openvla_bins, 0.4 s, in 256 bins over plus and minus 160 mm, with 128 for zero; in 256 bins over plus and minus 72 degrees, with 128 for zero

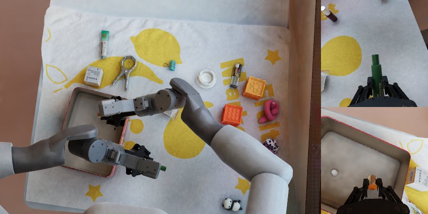R -171 22 1322, -78 16 60, -16 -99 4, 18. L -37 162 1263, 56 26 78, -31 95 -9, 21. Camera 1366, 0 -20 -98

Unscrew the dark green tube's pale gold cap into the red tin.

117 132 142 122 134 139 0 136 147 151 129 122 139 0
